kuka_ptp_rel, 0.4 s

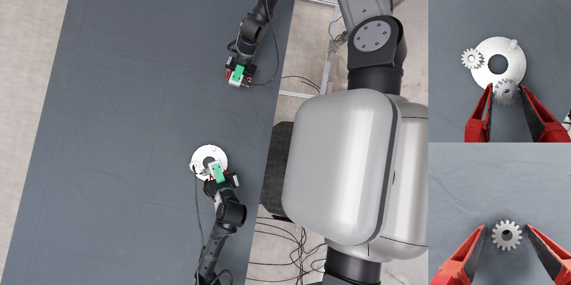R joints 0 106 -48 -31 -45 -16, 251 -291 19, 9 42 -90, 98 -21 0, 62. L joints -4 144 -39 55 80 -41, 268 75 61, 21 -37 -90, -88 -47 -1, 42. Camera 291 20 925, 1 -7 -100, -99 -16 0

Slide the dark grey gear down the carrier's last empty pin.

R: PTP_REL {A1 0.13, A2 -0.23, A3 0.05, A4 0.29, A5 0.05, A6 -0.31}
R: GRIP(61.9)
L: PTP_REL {A1 1.31, A2 -0.03, A3 -0.95, A4 1.07, A5 -0.53, A6 0.77}
L: GRIP(0.0)
